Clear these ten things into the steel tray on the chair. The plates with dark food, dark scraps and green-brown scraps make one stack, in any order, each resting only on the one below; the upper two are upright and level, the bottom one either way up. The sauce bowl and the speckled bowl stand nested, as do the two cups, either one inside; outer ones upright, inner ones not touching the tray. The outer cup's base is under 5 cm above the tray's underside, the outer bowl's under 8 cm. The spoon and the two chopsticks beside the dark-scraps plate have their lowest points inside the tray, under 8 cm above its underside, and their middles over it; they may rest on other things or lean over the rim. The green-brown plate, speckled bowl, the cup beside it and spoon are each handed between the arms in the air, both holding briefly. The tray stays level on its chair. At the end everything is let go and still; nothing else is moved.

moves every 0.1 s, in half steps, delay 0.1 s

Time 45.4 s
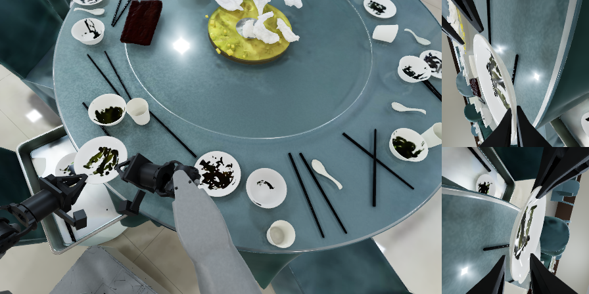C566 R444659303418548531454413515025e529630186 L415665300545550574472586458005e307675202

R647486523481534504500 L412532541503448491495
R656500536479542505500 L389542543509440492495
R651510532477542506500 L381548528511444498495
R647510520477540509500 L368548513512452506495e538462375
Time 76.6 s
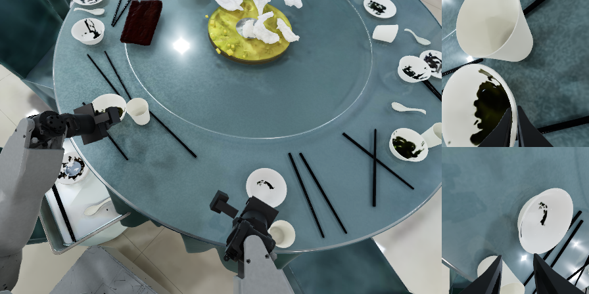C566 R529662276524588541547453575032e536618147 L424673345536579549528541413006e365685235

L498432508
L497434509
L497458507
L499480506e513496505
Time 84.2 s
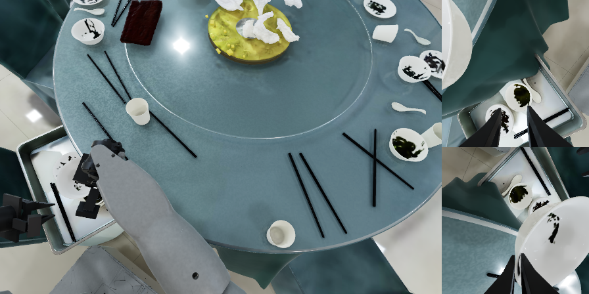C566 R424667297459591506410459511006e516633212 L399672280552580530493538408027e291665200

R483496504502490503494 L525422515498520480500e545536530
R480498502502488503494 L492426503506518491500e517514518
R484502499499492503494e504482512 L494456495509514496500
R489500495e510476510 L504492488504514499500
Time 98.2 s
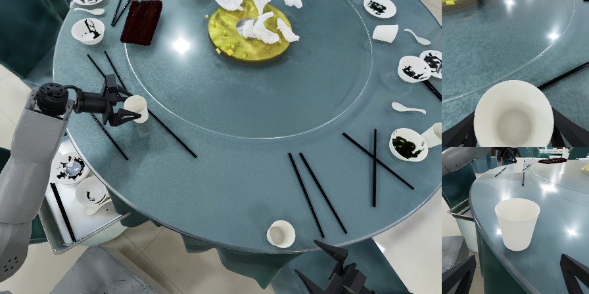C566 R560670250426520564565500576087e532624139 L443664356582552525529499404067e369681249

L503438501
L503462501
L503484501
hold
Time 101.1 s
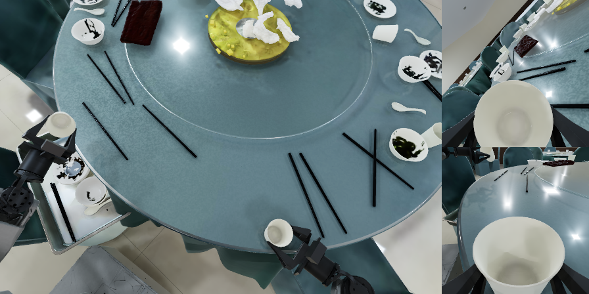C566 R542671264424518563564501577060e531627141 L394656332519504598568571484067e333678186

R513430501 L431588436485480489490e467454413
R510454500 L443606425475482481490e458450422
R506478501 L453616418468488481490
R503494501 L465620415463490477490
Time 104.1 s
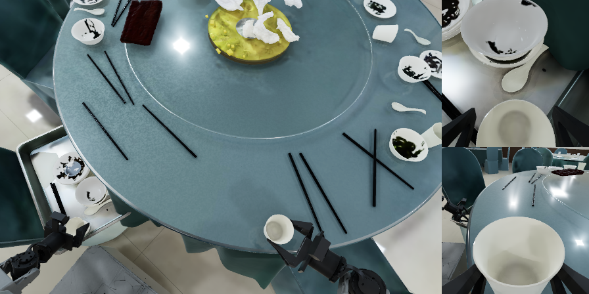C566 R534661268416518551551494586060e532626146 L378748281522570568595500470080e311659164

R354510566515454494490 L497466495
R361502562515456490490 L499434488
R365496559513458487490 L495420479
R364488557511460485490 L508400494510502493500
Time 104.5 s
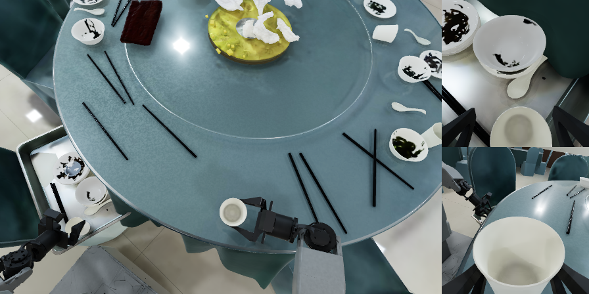C566 R507664278406522524521484597060e530633162 L378736282523569568595500468080e306657164

R362488556511460485490 L522392514521504485500e459472497
R361488552510460483490 L536408531533508477493e463490516
R360488550509460482490 L541428545539510476493
R358488547511462480490 L540448548540510477490
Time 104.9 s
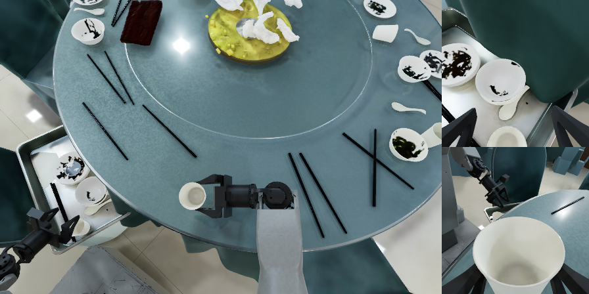C566 R481663288406534500492478597060e527636180 L384717287534549580593494464073e302654164

R356488545514464478490 L543454548540508477495
R355488539519464478490e479482600 L547450550542510481491
R354488535521464478490e478476598 L551444550546514483494e499540559
R358488530525464476490 L555428545555518499489e495538564
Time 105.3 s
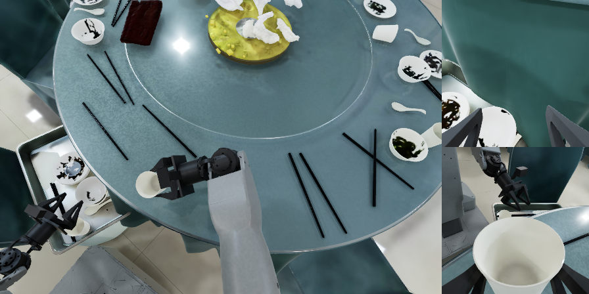C566 R454664294415550482465473590060e521636198 L393705297545516588589494455062e301659171

R355486529529466478490 L554418540561518514492
R363492519528468481490 L546416522556514529489
R371498511526470482490e464480578 L541420506552510540494
R405500507518478488490e478476559 L529426490544506550492
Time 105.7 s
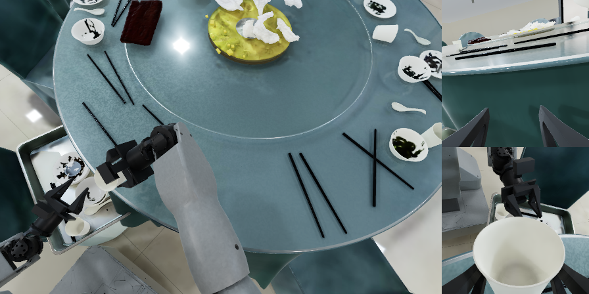C566 R428663299428565476443465574060e515633213 L402688303555490583581532451048e300664180

R439494506515484490490 L522436480537502554495
R460490508513490494490 L516436474534502557492
R469500504510492493490 L515438473531502556495e446478527
R478502500503496498490 L513442469525502553494e437474536
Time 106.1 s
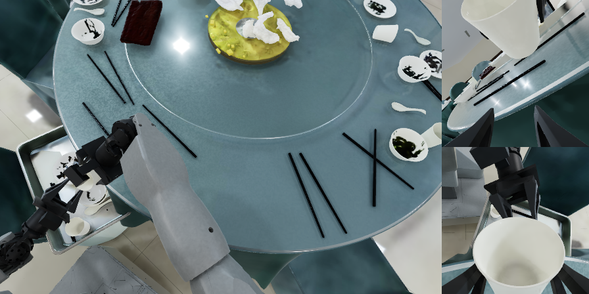C566 R420663300434572477436463567060e512630220 L406676299559493580558573464039e294661184

R487502499e504482512 L513442467519504552500
R490498500e507478510 L511442466508506548495
R499496503 L511444463502506542500
R498494504 L508454463490506531500
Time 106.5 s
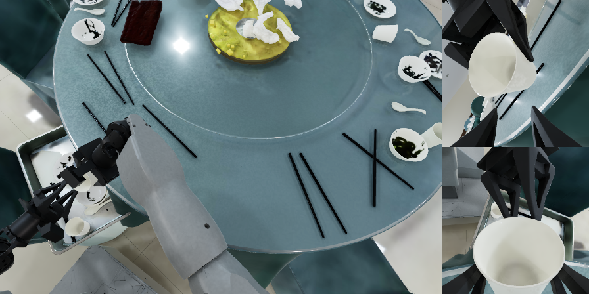C566 R418663300435572476435463566060e513628222 L409665293561508579526592470033e284657191

L507462464480506524500e460488554
R496504498 L505472468471504515500e471494554
L506474469469506512500
Re507484503 L508478480470504509500
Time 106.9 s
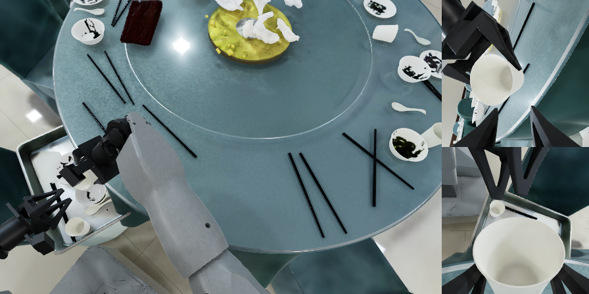C566 R418663300435572476435463566060e513627222 L409660285561532572511587452033e280657199

Re508484504 L513482484471502508500
R503496501 L520490498479502505500e547542512
R502492503 L526500509483502504500e560548500
L522504514490500500500
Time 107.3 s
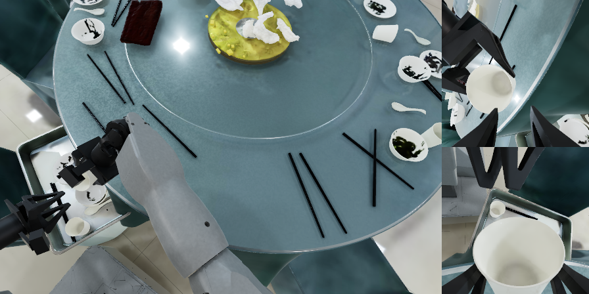C566 R418663300435572476435462566060e513626222 L412659284560548564505578438033e284662204

L518506512493498497500
L511504505e527514479
L506504501e519506475
L502502496
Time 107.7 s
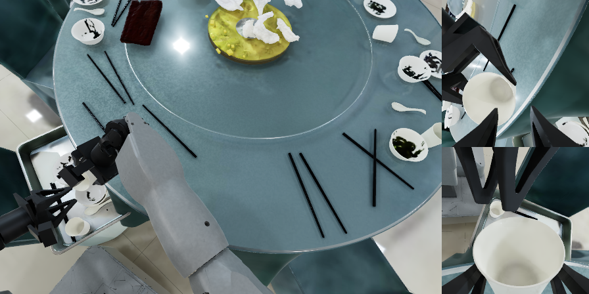C566 R417663300435572476435463566060e513626222 L415659286560548564506577437033e291666202

L501504494
L502504496
L502504496
L501504497
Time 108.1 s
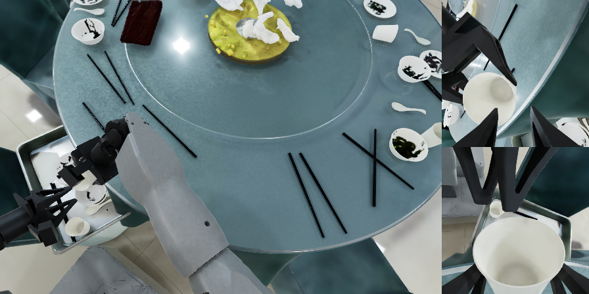C566 R417663300435572476435463566060e513626223 L415659286560548564507577436033e292667200

hold
hold
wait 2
L505502504502504503500
L508504509502508506500
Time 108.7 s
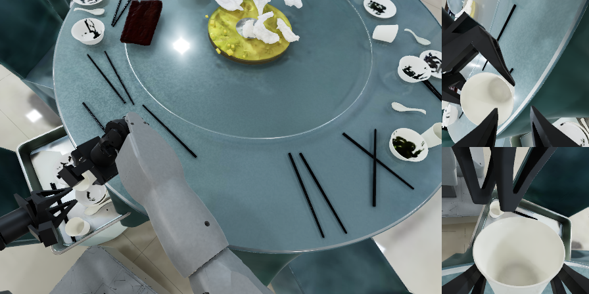C566 R417663300435572476435463566060e513626223 L415660286560549563506576435033e292667201

L515510519503510508500e521518520
L521508527506512508500e532524522
L518510526503506505500
L519508521
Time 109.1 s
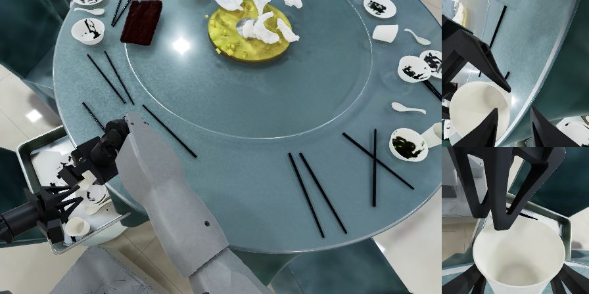C566 R417663300435572476435463566060e513626223 L418663289562552559496577437033e294669205

L509502513500500500466
L503500505500500500466
L503498501500500500481e510504490
L502498499500500500495e510504490
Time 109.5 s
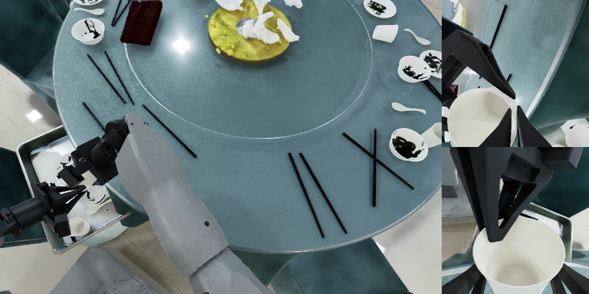C566 R417663299435572476434463566060e513626223 L419663291562551560495578438005e296671207

L502498499499500498495
L502498499499500498495
hold
hold
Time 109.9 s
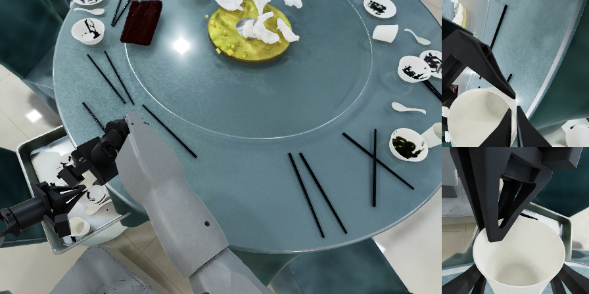C566 R417663299435572476434463566060e513626222 L419663291562551560496578438005e297671206

hold
hold
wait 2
R498500501500500500522
R498500501500500500522
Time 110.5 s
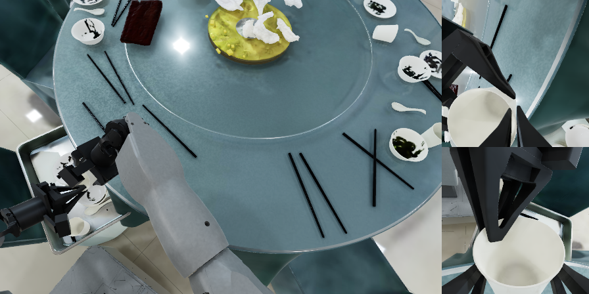C566 R418663299435572476434463566061e513626223 L419663291562551560496578437005e298671206

R501500502502500499520
R505502497
R503502498
hold
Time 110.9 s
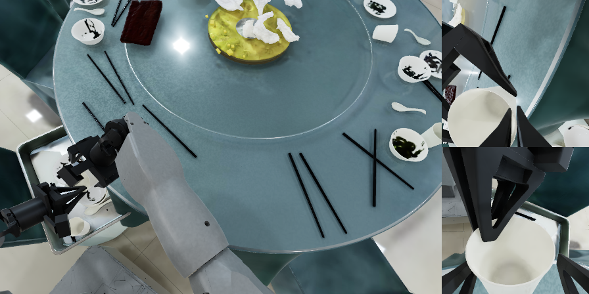C566 R417662300434572476435462566080e513626223 L419664291562552559496577437005e298671206

hold
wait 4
R509490503
R522476507
R540454516 L490504492498498501495
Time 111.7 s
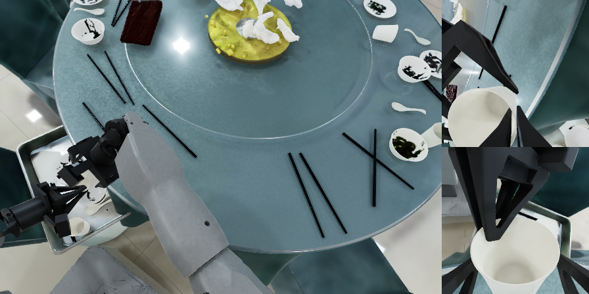C566 R418661300435572475434463565080e514624223 L419663291562552559496577437005e297671205

R556438522 L481508486496498501495
R576442526502512499500 L458550481474490501495e497480432
R587454520504522495500e547452465 L440588480454480500495e511480410
R585484504504532492500e555466443 L432608472447474497495
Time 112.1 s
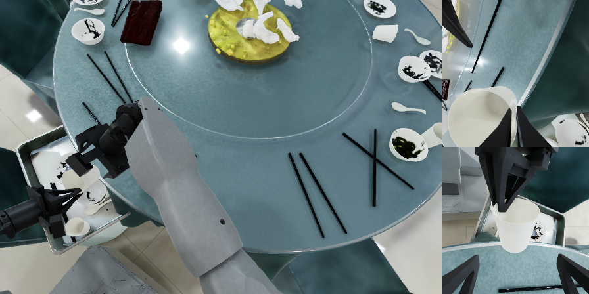C566 R430650304434573481438462568080e519618219 L411670290558560556501568427005e297668196

R583504494505538489500 L433612463449474494495
R576514484503540491500 L427614453450472498495
R577520478502540492500 L419614449452468504495
R579518477503540493500 L419614442452468511495
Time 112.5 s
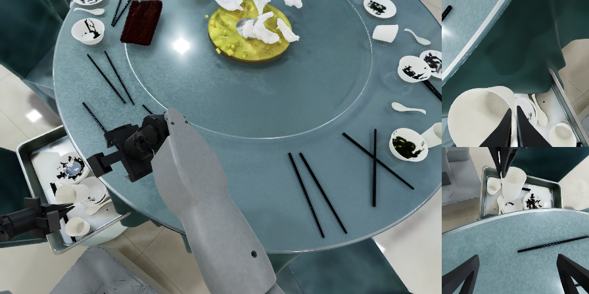C566 R445650303437578502456463582080e529614206 L397693282548576543518539410005e300662178

R582516475503540493500 L419614439454468517495e544476423
R584512474503542493500 L436606449463476516495e555488438
R586514473503542493500 L450600462471478510495
R586518470503542493500e520510406 L472580473482486505495
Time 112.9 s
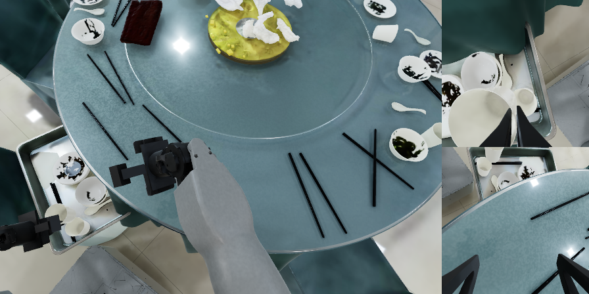C566 R461652300444580521479462590080e535613189 L383714273533590530532519407005e306658166

R587524467503542493500e515512405 L486562483488494504495
R580530464504540495500 L495540493
R578536461505538494500 L498530497e528504488
R564528470505530494500 L501514502e528504488
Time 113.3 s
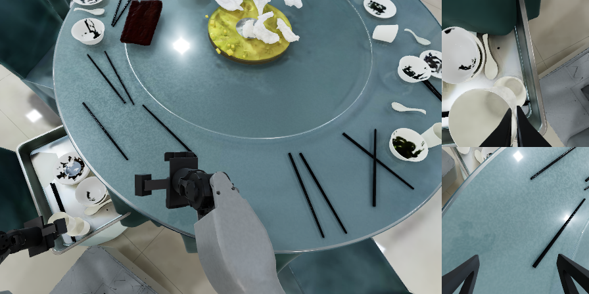C566 R477656295457581540504457590080e538614173 L380724271530592526534515407005e311658163

R550522473502524496500 L506506498
R527512486502514499500 L508500497
R505506494 L503500498
R498504497 L503500498
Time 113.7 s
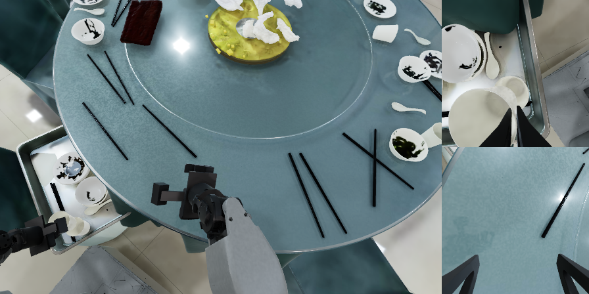C566 R485658292464581546513456589080e539613164 L380725271529592526535515408005e313659162

R496502498 L503500498
hold
hold
hold
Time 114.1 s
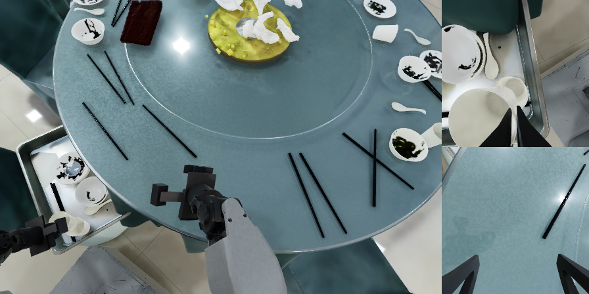C566 R484659292464581545513456589080e539613164 L381725271530592526535515407005e314659162

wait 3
L505514494
L509526489
L509546492
L504558495
L502560499
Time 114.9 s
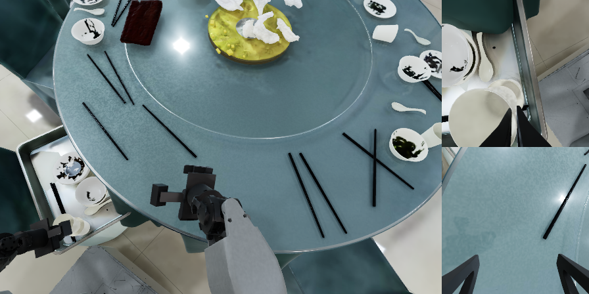C566 R484659292464581545513456589080e539613164 L382732269530592526534515407005e315659162

L502556499e496510515
L501542502e486508519
L497532502
L498516504
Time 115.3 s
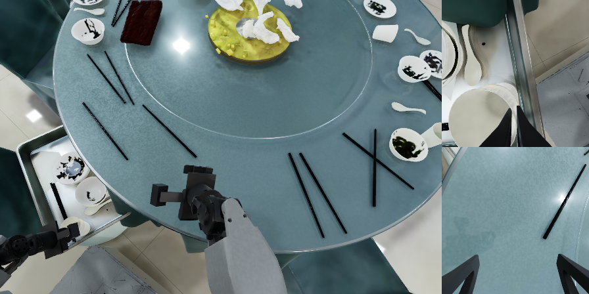C566 R484659292464581545513456589080e539613164 L382742269530592525535514407005e316661163

L499506503
hold
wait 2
L498494501500498500514
L497492499500498500512
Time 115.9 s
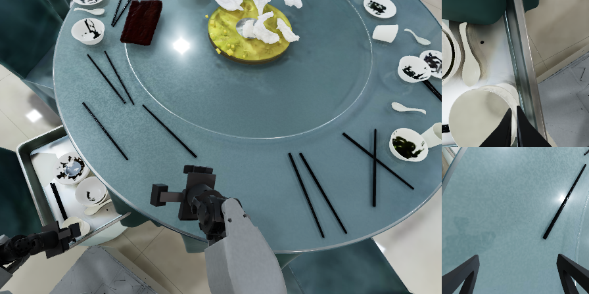C566 R484659292464581545513456589080e539613164 L382742269530592525535514407006e315661164

L499494498500500500510
L498498497e489498502
L490484492
L483468490
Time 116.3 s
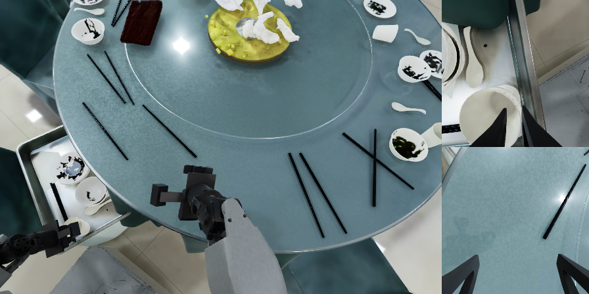C566 R484659292464581545513456589080e539613164 L382740270531591526535514407015e314660163

L479438483
L475416478
L492398496502498499505
L510394515502498496505
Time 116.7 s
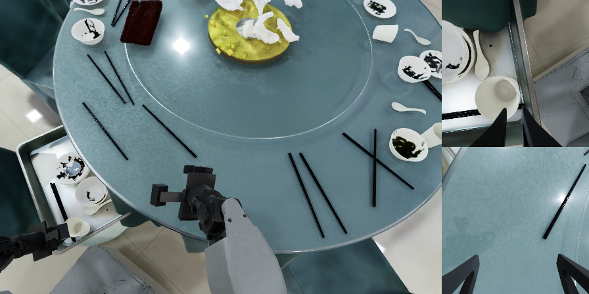C566 R484659292464581545513456589080e539613164 L380725266532591526536514408017e310657162

L526422528503498493506
L532450536503498493500
L518484522
L504494509e519508499
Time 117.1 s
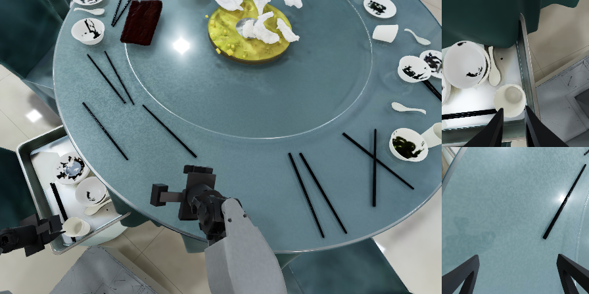C566 R484659292464581545513456589080e539613164 L385713272535589527538513408022e310658164

Le515500490
L498502497
L499504496
L498504497
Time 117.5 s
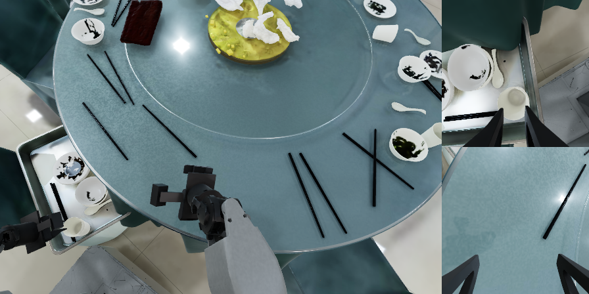C566 R484659292464581545513456589080e539613164 L385713273535590528537514408022e311659164

hold
hold
hold
hold
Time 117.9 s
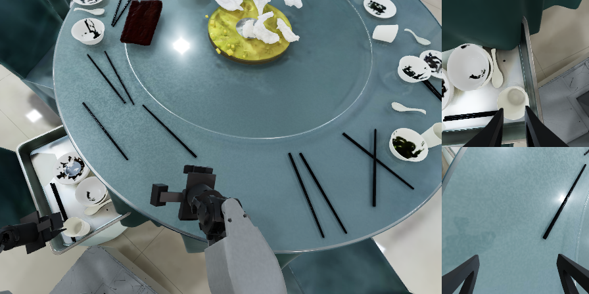C566 R484659292464581545513456589080e539613164 L385713273535590527537514408022e311659164

hold
hold
hold
hold
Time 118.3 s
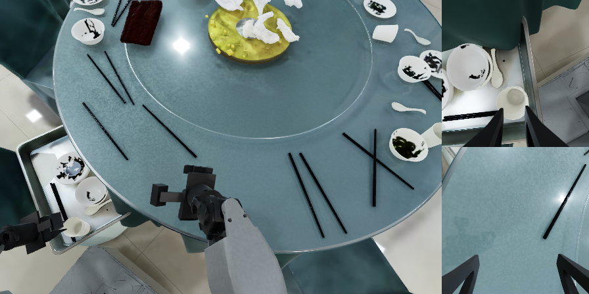C566 R484659292464581545513456589080e539613164 L385713272535590527537513408022e311659164

hold
hold
hold
hold
